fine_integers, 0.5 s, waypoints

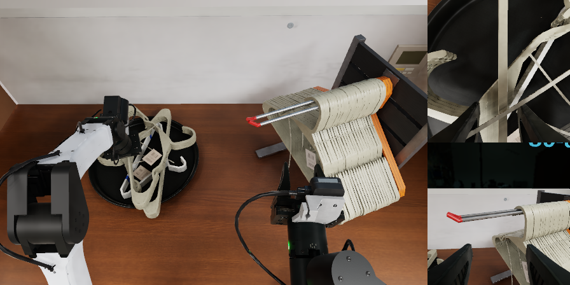R 243 -152 365, 99 -6 14, -6 -100 0, 52. L 488 280 77, 39 14 -91, 29 -96 -2, 37. Camera -7 -7 779, 60 2 -80, 1 -100 -1
24311,-15176,36468,20281,-633,23350,5206,48768,27967,7694,-29588,-4369,-6429,3704

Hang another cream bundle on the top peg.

24298,-15187,36453,20289,-656,23366,5198,49116,27781,7725,-29776,-4387,-6557,0
